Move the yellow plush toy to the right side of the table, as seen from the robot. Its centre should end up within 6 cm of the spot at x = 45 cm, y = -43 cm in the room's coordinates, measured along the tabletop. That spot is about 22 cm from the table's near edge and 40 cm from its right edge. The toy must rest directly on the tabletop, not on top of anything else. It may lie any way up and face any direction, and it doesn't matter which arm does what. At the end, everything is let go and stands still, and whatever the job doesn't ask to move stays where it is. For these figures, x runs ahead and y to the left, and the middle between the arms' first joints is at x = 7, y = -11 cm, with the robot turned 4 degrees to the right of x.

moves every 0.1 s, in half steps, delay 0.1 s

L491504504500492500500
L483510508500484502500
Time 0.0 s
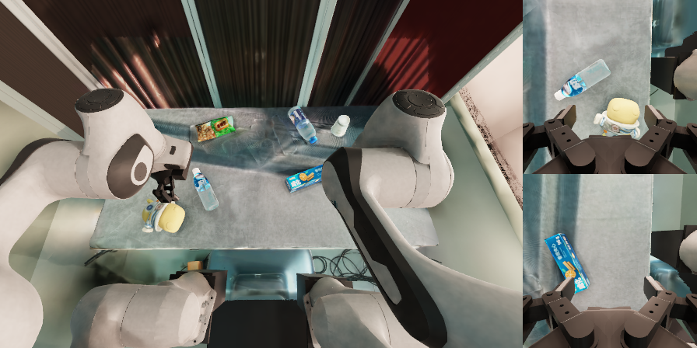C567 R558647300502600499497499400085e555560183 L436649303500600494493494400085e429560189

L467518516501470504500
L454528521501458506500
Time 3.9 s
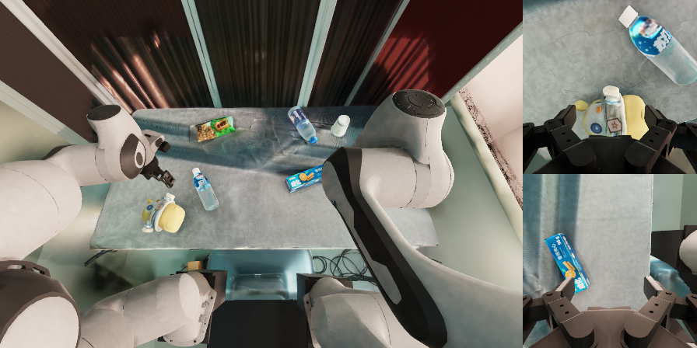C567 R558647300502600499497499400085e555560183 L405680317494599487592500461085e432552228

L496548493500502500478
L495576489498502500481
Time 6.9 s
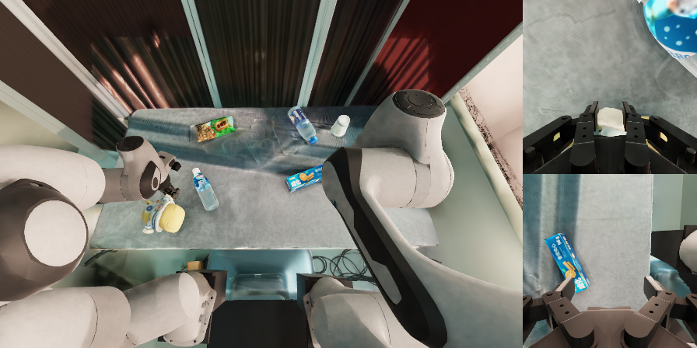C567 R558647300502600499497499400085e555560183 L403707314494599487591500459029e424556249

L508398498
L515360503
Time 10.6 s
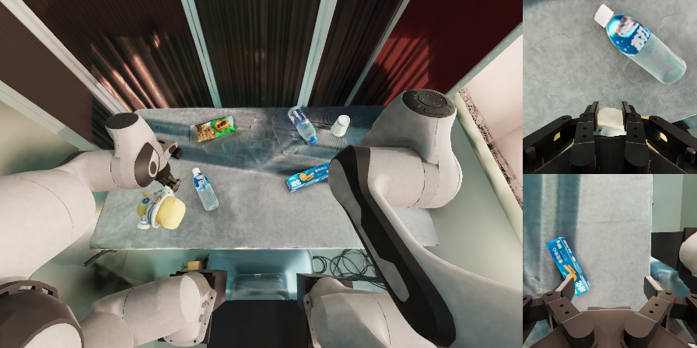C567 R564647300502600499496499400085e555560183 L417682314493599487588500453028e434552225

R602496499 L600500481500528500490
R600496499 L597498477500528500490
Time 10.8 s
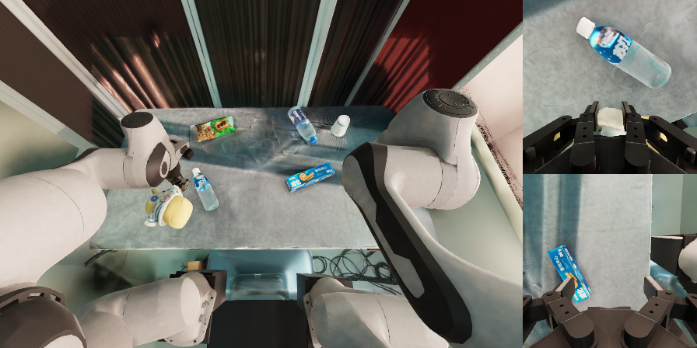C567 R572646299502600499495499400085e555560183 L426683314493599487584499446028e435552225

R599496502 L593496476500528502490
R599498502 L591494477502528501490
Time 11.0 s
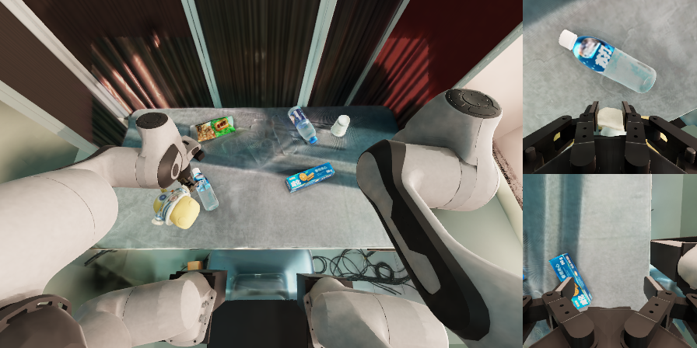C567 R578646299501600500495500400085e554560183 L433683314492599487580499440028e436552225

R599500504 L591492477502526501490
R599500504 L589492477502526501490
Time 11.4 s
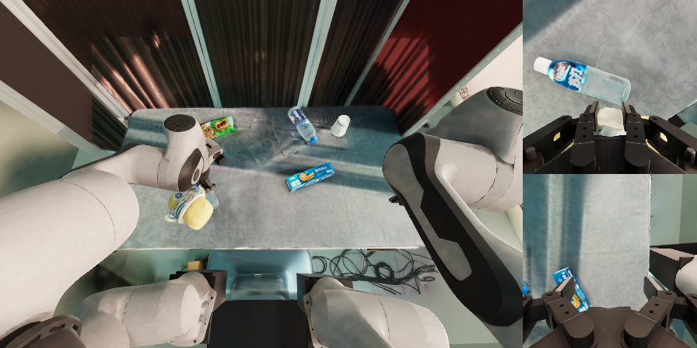C567 R590645299501600500495500400085e555559186 L446683313490599488572499431028e437552224

R604500505 L591492485502526501490
R604502505 L592492489502526500490
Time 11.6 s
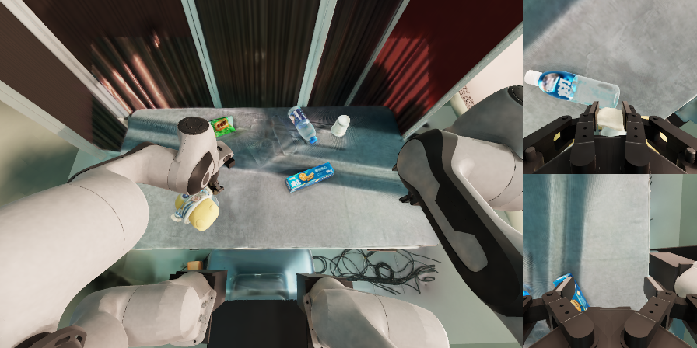C567 R597644299501600500495500400085e556558188 L453683312489599489567499426028e438552223

R604502505 L592494491502526500490
R604502505 L593496493500526500490
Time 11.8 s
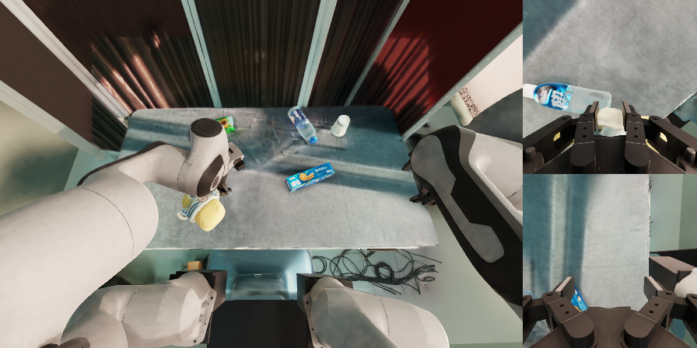C567 R604644298501600500495500400085e556557190 L460683311488599491562500421028e439553223

R604502505 L595498494498526500490
R606502504 L596500496498526500490
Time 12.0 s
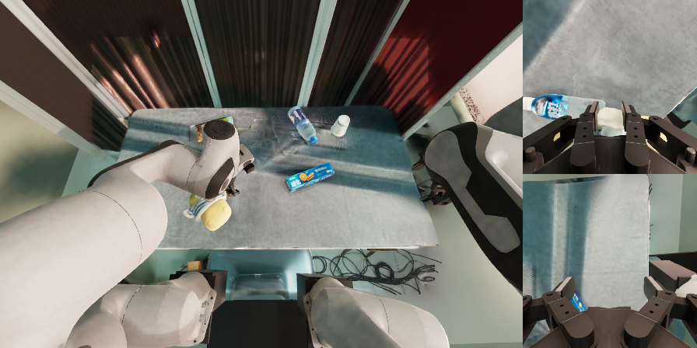C567 R612644298501600500495500400085e558556193 L469682310488599493554501416028e439553224

R606502504 L596502496498526500490
R607502502497496497500 L596502496498526500490
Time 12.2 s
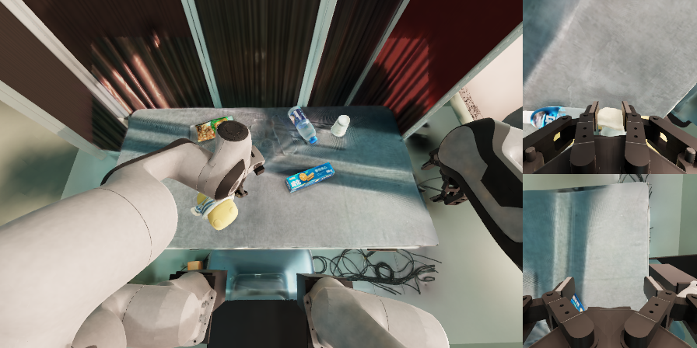C567 R619643298501600500495500400085e559555196 L477682310488599494548500413028e440553226

R607502502497496497500 L596502496499526502490
R607502502495496497500 L592502499499526504490
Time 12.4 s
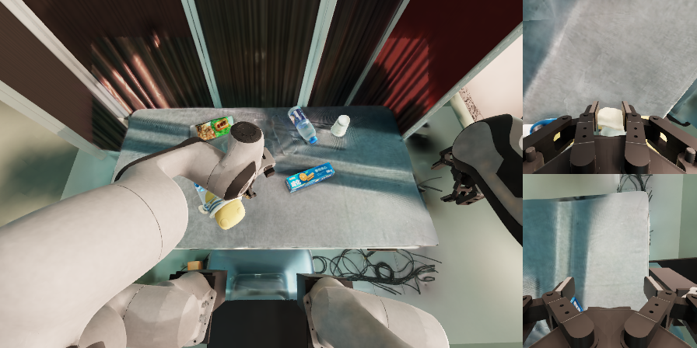C567 R626643298501600501495501400085e560555200 L485682309489599494543499410028e441553228

R607500502495496497500 L590502500499528504490
R606500504 L589502502499528506490
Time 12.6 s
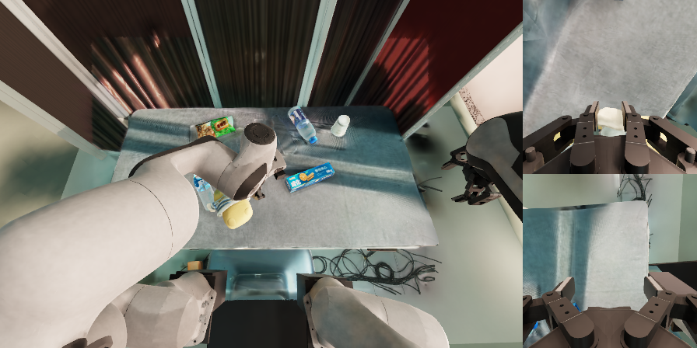C567 R633642298502600500496500400085e562554203 L492682308489599495536499407028e442553231

R606502504 L589502502499526506490
R596504506 L589502502499526506490
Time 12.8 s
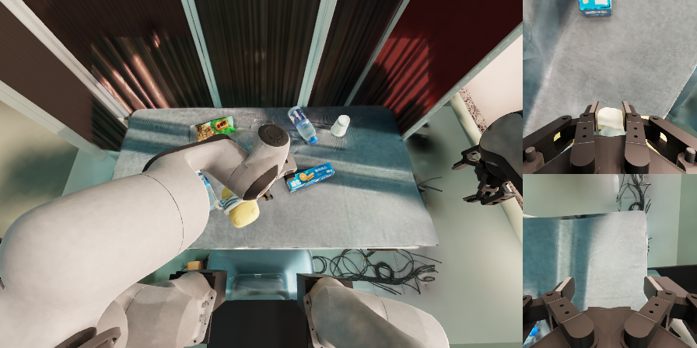C567 R640642298503600499496500400085e564553207 L500682308488599496529499404028e444554234

R586504507 L591502502499526506490
R576504509 L589504502501528506490
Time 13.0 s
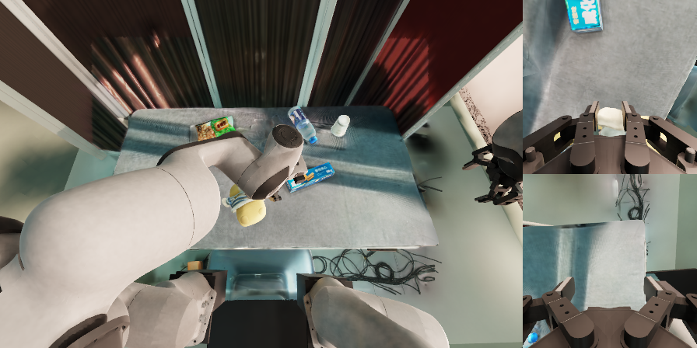C567 R645642297503600499496499400085e565553210 L505682308488599496524499403028e445554237

R564504510 L591504503501528506490
R553504508 L591504503501528506490
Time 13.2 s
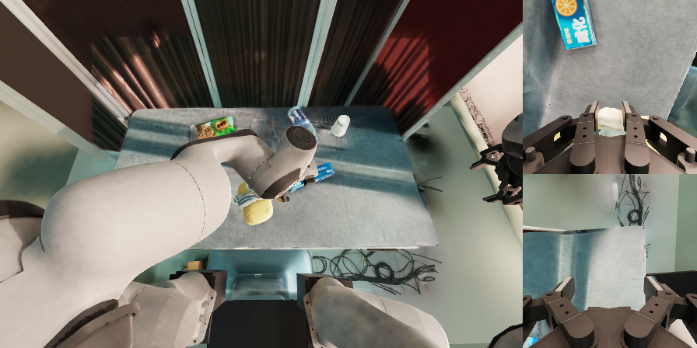C567 R651642298503600499496499400085e566553214 L514682307488599497516499401028e447556241

R547504508 L592502505501526506490
R532506505 L594502505501526506490
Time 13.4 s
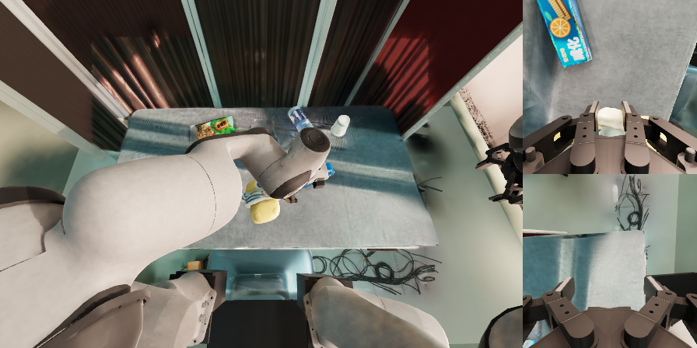C567 R654641298503600499496499400085e567553216 L521682307488599498509499400028e449557245

R522506505 L594502505501528506490
R513506503 L594504505501528506490
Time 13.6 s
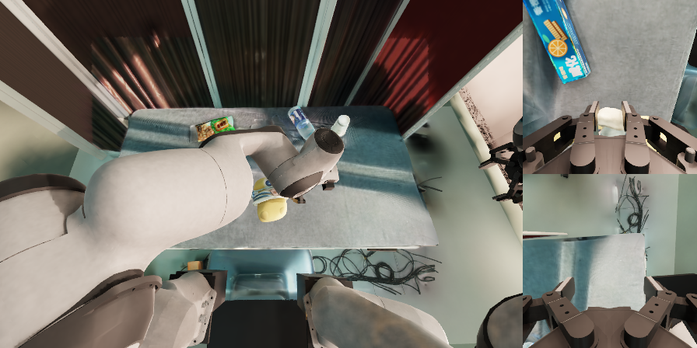C567 R655641298503600498496499400085e568553218 L528682306488599499502499400028e451559249

R509506504 L596504506502528508490
R507506503 L596504506502528508490
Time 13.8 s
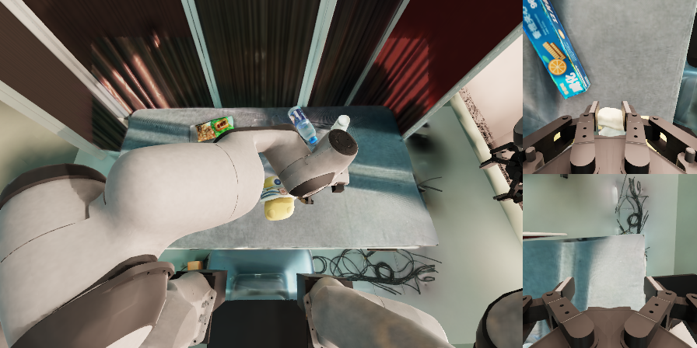C567 R655642298503600498496498400085e568553218 L535682306488599500495499400028e454561253

R507504503 L598504508503528505490
R506504501 L598504508503528505490
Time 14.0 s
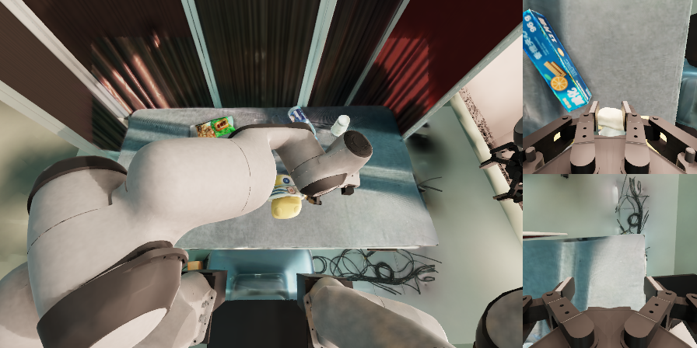C567 R655642298503600498497499400085e568553219 L541682306487599500490499401028e456563255

R506504501 L598504508503528505490
R504502501 L598504508503530505490
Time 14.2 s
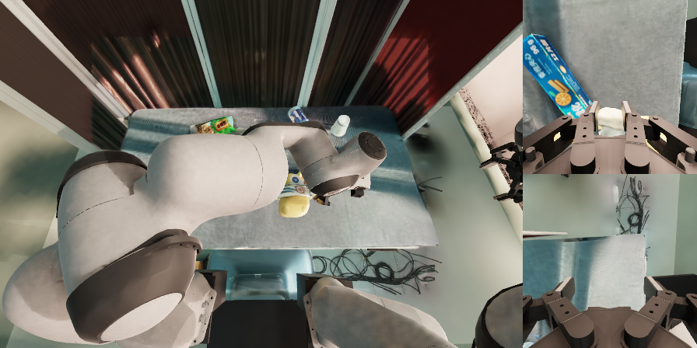C567 R656642298503600499497499400085e568553219 L548682305488599501484499401028e459566259

L601504509503528505490
L601506511503526505490
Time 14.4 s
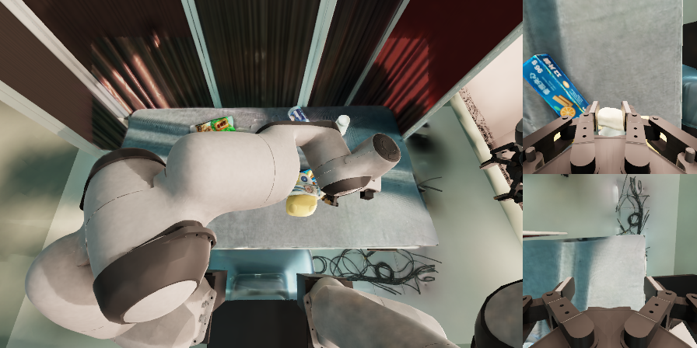C567 R656642298502600498497498400085e568553220 L555682304488599502478499403028e463569262

L600508514503524505490
L600516514503518505490
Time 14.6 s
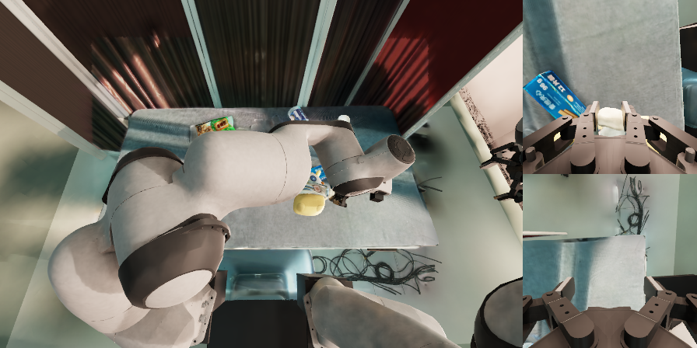C567 R657642298502600498497498400085e569553220 L565682304488599503471499404028e468573265

L598524514503512505490
L598530514505508505490
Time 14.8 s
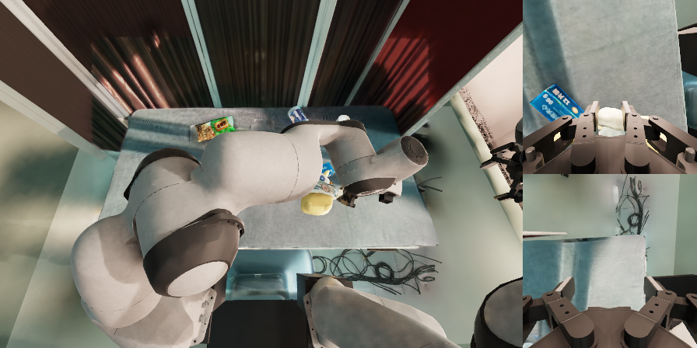C567 R657642298502600498497498400085e569553220 L571684303488599502469498405028e473578266

L592546516505506505490
L586558515505504505490
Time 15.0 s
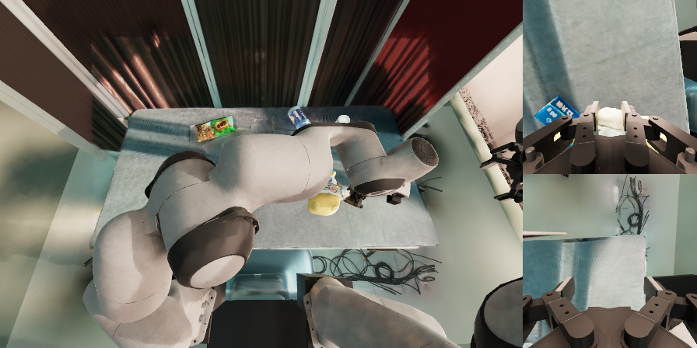C567 R657642298502600498497498400085e569553220 L578686303488599502467498406028e478583268

L579566514505502505490
L567576515507502504490
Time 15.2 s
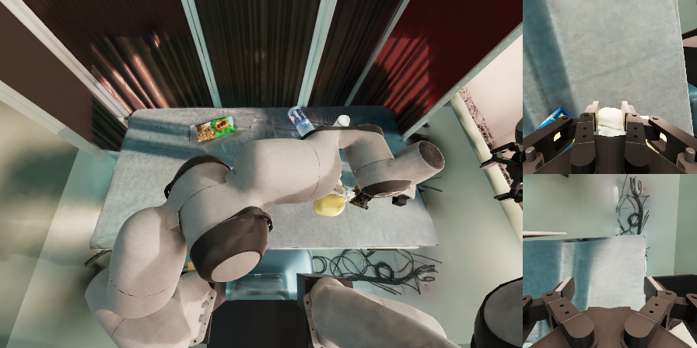C567 R657642298502600498497498400085e569553220 L583691303487599501466497406028e482589269

L555582516507502504490
L539576516509500504490
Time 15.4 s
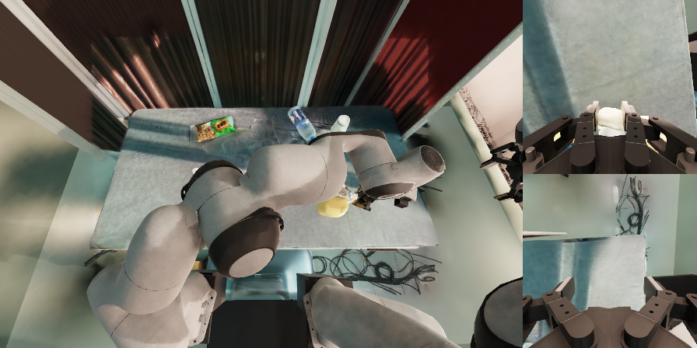C567 R657642298502600498497498400085e569553220 L587698303487599501466497406028e487595270

L528566516509500502490
L522544515509500502490
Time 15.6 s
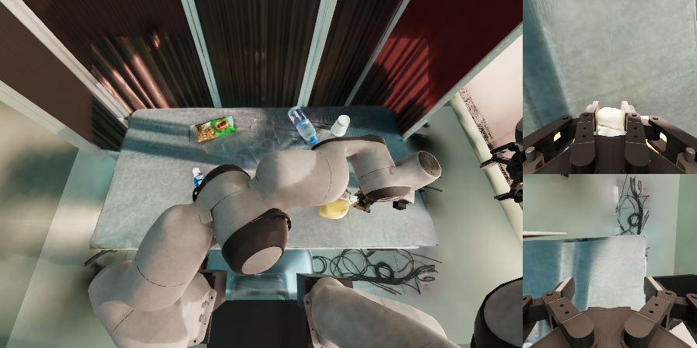C567 R657642298502600498497498400085e569553220 L588704303486599501466496406028e489600270

L520526516510502500490
L518508516512502497535
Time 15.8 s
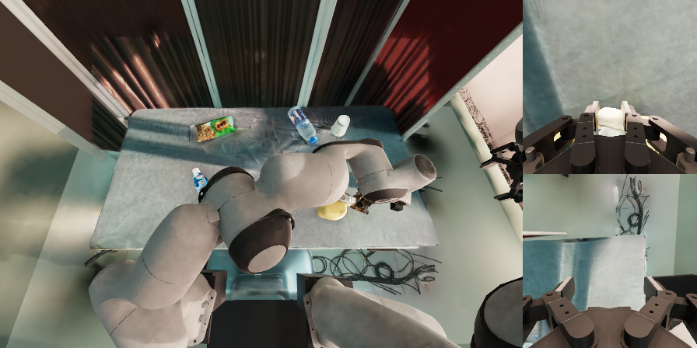C567 R657642298502600498497498400085e569553220 L589707303485599500467495406028e490602270

L516500515512502497535
L514502515510502498535
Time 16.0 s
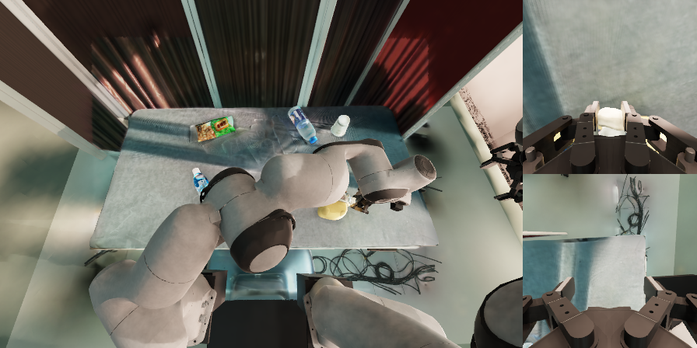C567 R657642298502600498497498400085e569553220 L589707303485599500467495406032e491602270

L513502513510502498527
L513502513510502498518
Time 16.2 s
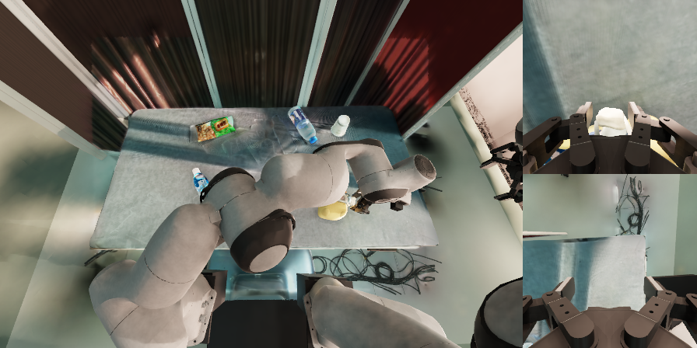C567 R657642298502600498497498400085e569553220 L589707303485599500467496406054e491602270

L513500511510502500509
L512500507508502500500
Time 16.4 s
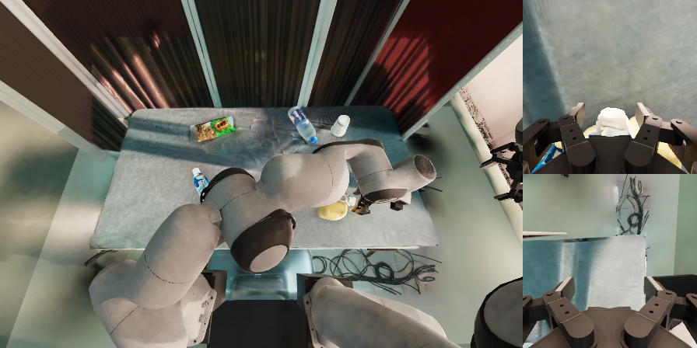C567 R657642298502600498497498400085e568553220 L589707304486599502467497406063e491603270

L509500504506502499500
L505500503
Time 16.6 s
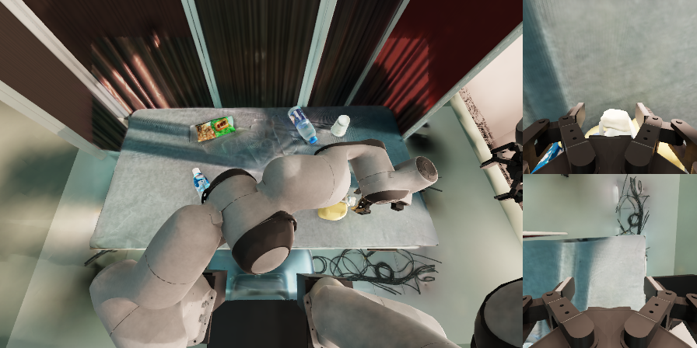C567 R657642299502600498497499400085e568553220 L590707304486599504466499406063e491603270

hold
L497500503
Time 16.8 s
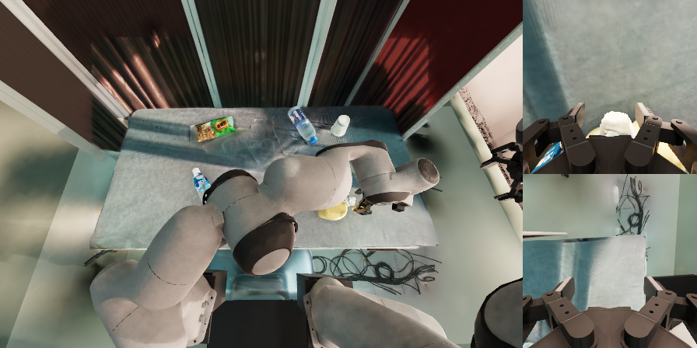C567 R657642299503600499497499400085e568553220 L591707305486599505466500406063e492603269

hold
hold
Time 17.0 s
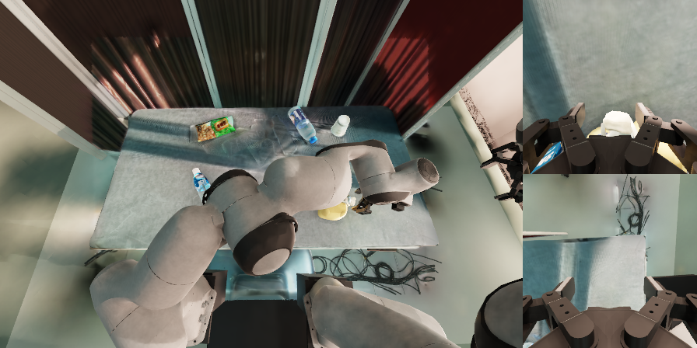C567 R657642299503600499497499400085e568553220 L591708305486599505466500406063e492603269

L501482498500500500522
L503466497498500500522
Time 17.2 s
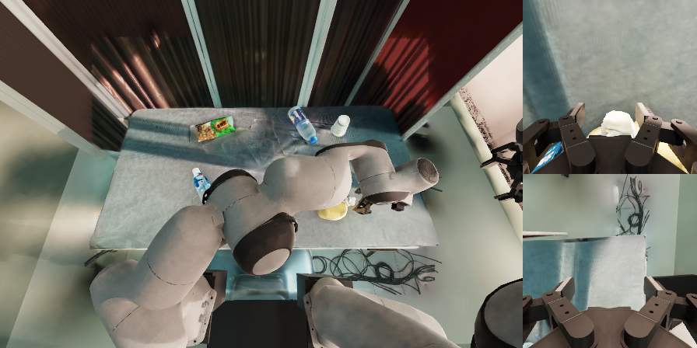C567 R657642299503600499497499400085e568553220 L591708305486599505466500406065e492603269

L507438494498500500519
L508412490499500502510
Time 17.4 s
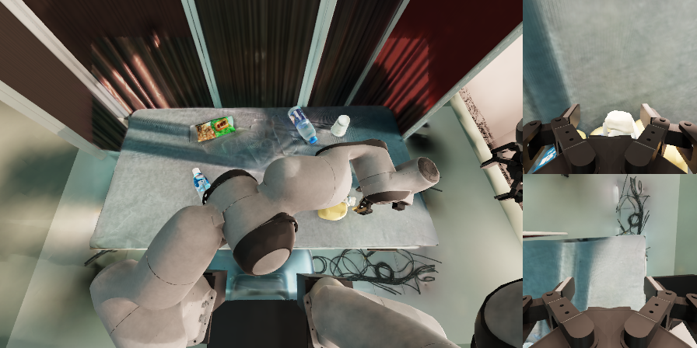C567 R657642298502600499497499400085e568553220 L592706306487599506466501406084e492603269

L503410485
L500404482
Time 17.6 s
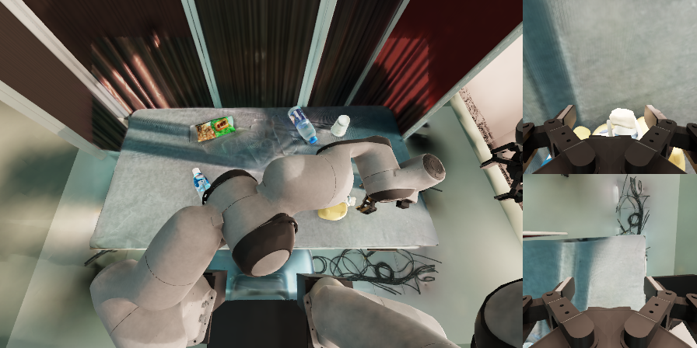C567 R656642298502600498497499400085e568553220 L594700306488599507467503406085e492601268

L497412480495502505500
L495422479493502504500
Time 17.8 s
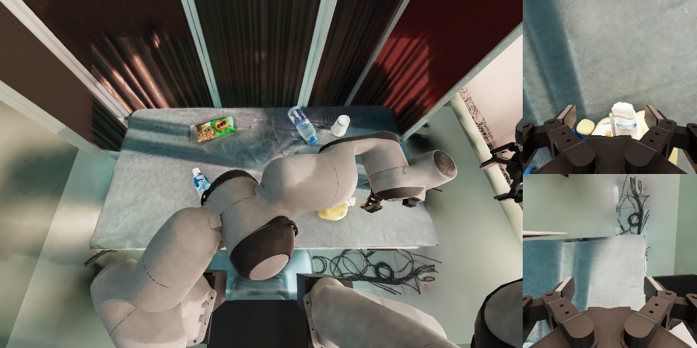C567 R656642298502600498497499400085e568553220 L594695306488599508467504406085e491600268

L493434479493502504500
L491444479491502504500
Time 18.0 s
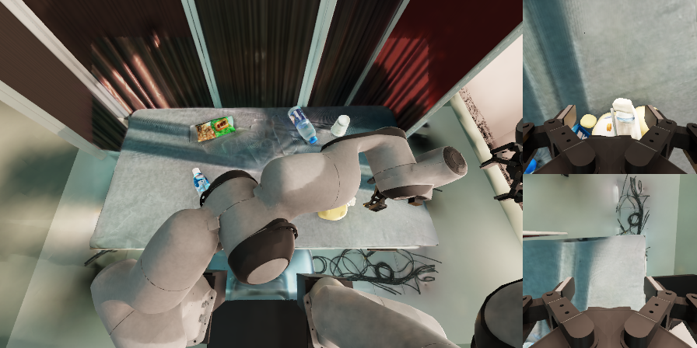C567 R656642298502600499497499400085e568553220 L595689306488599509467504406085e491598266

L489452478491502506500
L489458478491504506500
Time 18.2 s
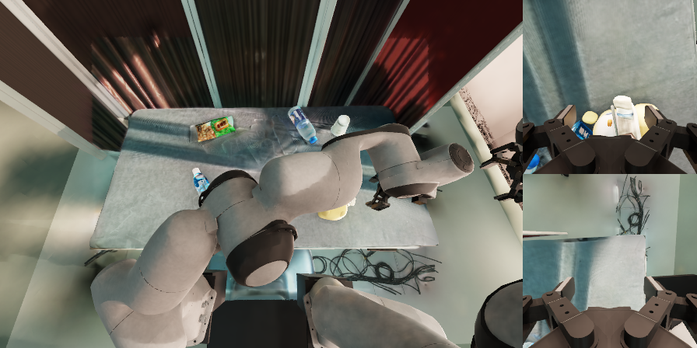C567 R656642298502600499497499400085e568553220 L596686306488599509468504406085e491597266

L491462478491504506500
L491466478491504504500
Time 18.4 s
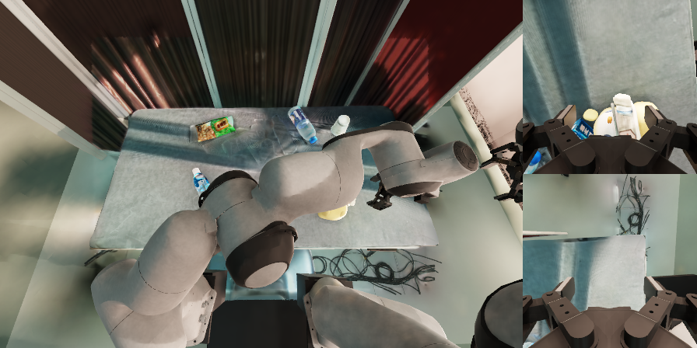C567 R656642298502600499497499400085e568553220 L596684306488599509467504406085e491597265

L491466478491504504500
L489466480491504504500
